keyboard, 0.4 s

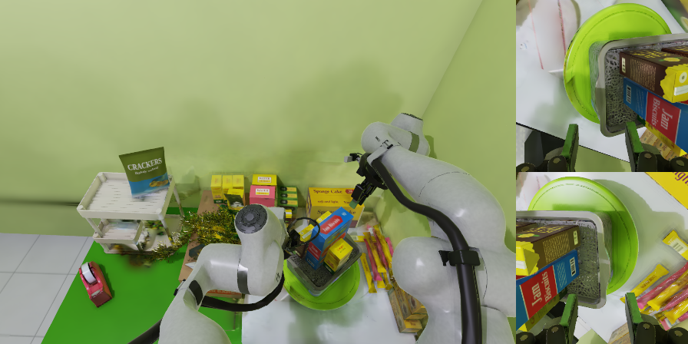R 364 769 608, -30 93 -23, 73 37 57, 48. L 93 769 398, 30 93 23, 73 -38 57, 47. Camera 1073, 1 71 70, 100 -1 0

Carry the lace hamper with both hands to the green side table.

R> a9 f29 s9 k2 j2 x1 L> d9 f30 w7 i2 l2
